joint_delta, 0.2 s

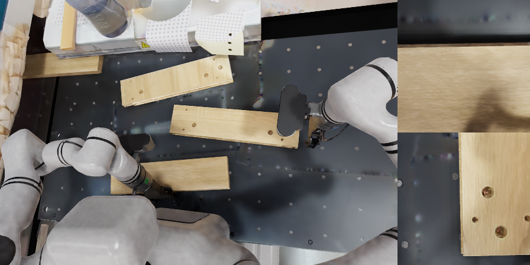R joints 27 71 -100 -98 -106 -98 130, 292 -297 49, 1 9 -100, 99 -11 0, 62. L joints -48 -98 131 117 101 102 -276, 91 111 15, -34 -3 -94, 9 -100 0, 62. Camera 150 -192 751, 18 26 -95, 5 -96 -26

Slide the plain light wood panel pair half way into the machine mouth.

L496504494501493503502500
